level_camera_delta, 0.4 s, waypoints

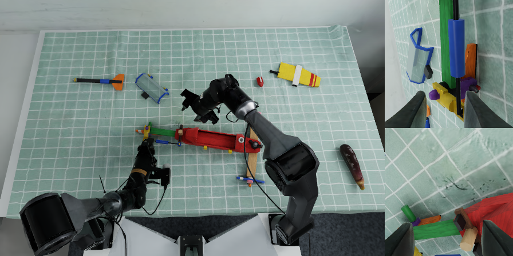R -2 802 361, -41 91 9, 74 39 -55, 49. L -142 848 261, 10 50 86, -11 87 -49, 27. Camera 928, 0 93 36, 100 0 0

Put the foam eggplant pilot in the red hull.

R554497524508494491507 L498503495498502502501
